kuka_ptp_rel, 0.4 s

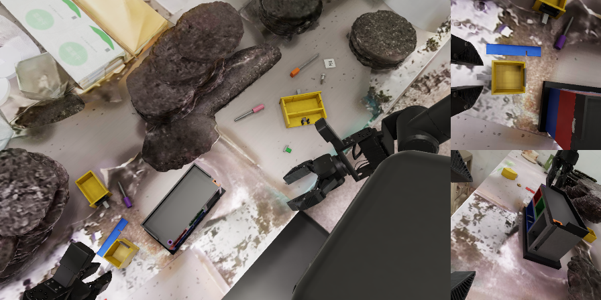R joints -4 -73 79 -107 -76 -19 21, 185 -146 97, 32 82 -47, 44 -57 -69, 107. L joints -51 68 -84 -102 21 29 -39, 374 297 87, 7 -31 -95, -98 -21 0, 30. Camera 178 68 946, 22 -23 -95, -72 -69 0

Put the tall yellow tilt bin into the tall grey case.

R: GRIP(107.7)
L: PTP_REL {A1 0.96, A2 -1.83, A3 -0.35, A4 2.01, A5 -0.15, A6 -0.53, A7 1.32}
L: GRIP(26.1)
